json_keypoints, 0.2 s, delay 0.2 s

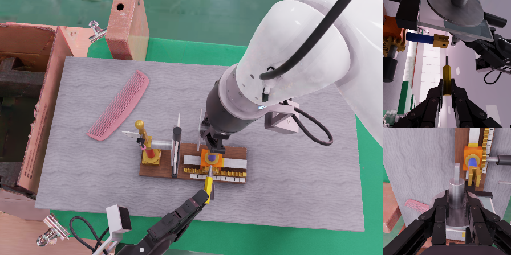R 467 -8 331, 13 17 -98, -99 0 -13, 20. L 347 -9 293, 72 -66 22, -4 27 96, 12. Camera 232 3 990, 34 3 -94, 8 -100 0
{"right": {"points": [451.8, -28.6, 448.3, 486.5, -8.2, 333.5, 447.3, -8.1, 328.5]}, "left": {"points": [261.5, 70.8, 266.3, 346.6, -4.5, 308.1, 348.0, -13.1, 277.8]}}

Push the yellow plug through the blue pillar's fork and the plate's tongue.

{"right": {"points": [451.9, -28.8, 448.3, 476.9, -8.4, 332.3, 457.0, -8.4, 329.8]}, "left": {"points": [270.4, 60.5, 266.3, 361.2, -10.1, 302.1, 361.2, -16.8, 283.2]}}
